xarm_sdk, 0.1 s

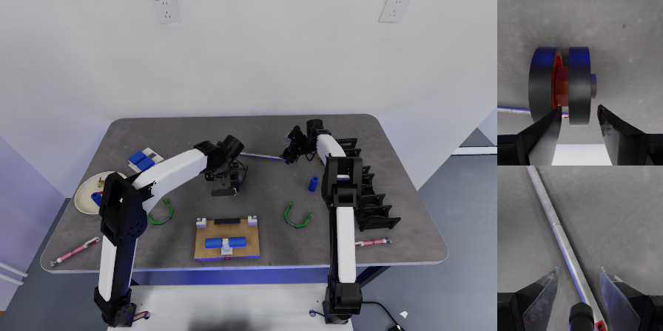R 590 -213 46, 40 58 -71, 82 -57 0, 39. L 417 30 122, 46 2 -89, -5 100 0, 36. Camera -126 -53 815, 64 -1 -76, -1 -100 0
right.set_servo_cartesian([589.6, -213.2, 45.9, 179.8, -44.5, 55.4])
right.set_gripper_position(379)
left.set_servo_cartesian([416.9, 30.4, 122.2, -179.8, 27.7, -177.1])
left.set_gripper_position(351)

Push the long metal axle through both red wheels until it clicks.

right.set_servo_cartesian([591.1, -205.5, 35.3, 180.6, -44.7, 55.0])
right.set_gripper_position(391)
left.set_servo_cartesian([423.5, 30.3, 111.3, -179.5, 27.7, -177.5])
left.set_gripper_position(348)
